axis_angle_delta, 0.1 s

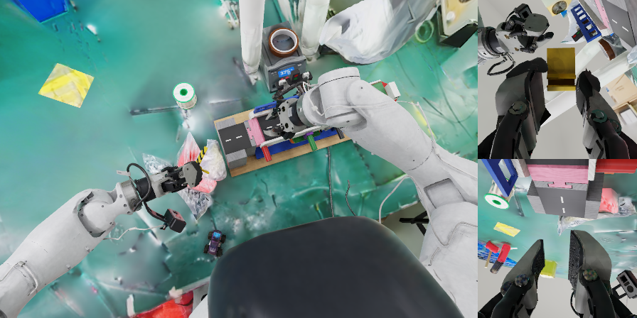R 438 -122 231, 20 43 -88, -98 5 -20, 22. L 373 92 228, 19 -96 -21, 50 27 -82, 24. Camera 193 25 1044, 21 -5 -98, -25 -97 0

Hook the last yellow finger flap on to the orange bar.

right position: -0.3 2.4 0.6; rotation: 0.13 -0.04 0.99 10.0; gripper: 2.2
left position: 0.0 0.0 0.0; gripper: 0.0
